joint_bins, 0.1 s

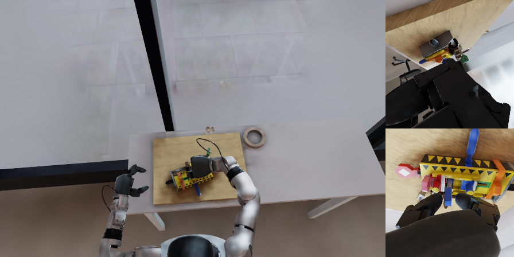R joints -77 -35 80 43 -65 -45 -43, 353 -33 114, 32 8 -94, -37 93 -5, 21, tips -11 62 126, -11 91 123, -47 34 57. L joints 0 53 -3 -7 -8 1 3, 308 190 153, 28 -88 -39, 90 11 42, 54, tips 30 45 122, 32 108 127, 51 33 44. Camera -41 -21 1173, 49 0 -87, -3 -100 -2

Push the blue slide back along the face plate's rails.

128 127 128 126 129 128 130 73 128 128 128 128 128 128 128 128 128 128 128 128 128 128 128 128 162 128 128 128 128 128 128 128 128 128
